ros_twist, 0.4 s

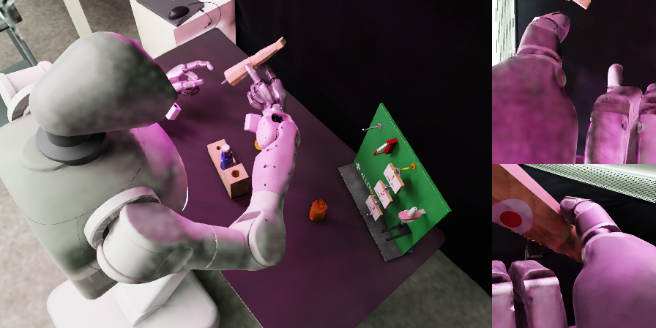R 510 84 328, -22 83 51, -69 -50 52, 33, tips -50 -75 199, -47 -119 199, -26 -78 97, -6 -81 91, 13 -87 80. L 444 211 226, 48 -83 29, 88 45 -18, 57, tips -56 65 195, -57 134 196, -28 80 95, -8 83 91, 11 89 81. Camera -20 -527 1156, 33 39 -86, 77 -64 0

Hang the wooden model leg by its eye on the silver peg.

right_twist: {linear: {x: 0.077, y: -0.211, z: -0.030}, angular: {x: 0.82, y: 0.88, z: -0.30}}
right_gripper: {position: 0.000}
right_thumb: {thumb_x: 0.000, thumb_y: 0.000, thumb_z: 0.000}
right_index: {index_x: 0.000, index_y: 0.000, index_z: 0.000}
right_middle: {middle_x: 0.000, middle_y: 0.000, middle_z: 0.000}
right_ring: {ring_x: 0.000, ring_y: 0.000, ring_z: 0.000}
right_little: {little_x: 0.000, little_y: 0.000, little_z: 0.000}
left_twist: {linear: {x: 0.000, y: 0.000, z: 0.000}, angular: {x: 0.00, y: 0.00, z: 0.00}}
left_gripper: {position: 0.060}
left_thumb: {thumb_x: 0.000, thumb_y: 0.000, thumb_z: 0.000}
left_index: {index_x: 0.000, index_y: 0.000, index_z: 0.000}
left_middle: {middle_x: 0.000, middle_y: 0.000, middle_z: 0.000}
left_ring: {ring_x: 0.000, ring_y: 0.000, ring_z: 0.000}
left_little: {little_x: 0.000, little_y: 0.000, little_z: 0.000}
